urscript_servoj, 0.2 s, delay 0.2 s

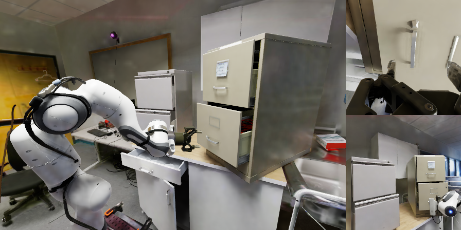R joints 13 -17 -31 -144 -137 139 -132, 559 -265 240, 73 -67 -17, 13 -12 98, 81. Camera -168 -551 588, 81 54 -24, 54 -84 -5
servoj([0.2196, -0.2978, -0.5428, -2.5097, -2.3862, 2.4191, -2.3014])
rq_move(0)

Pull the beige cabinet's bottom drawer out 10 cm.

halt
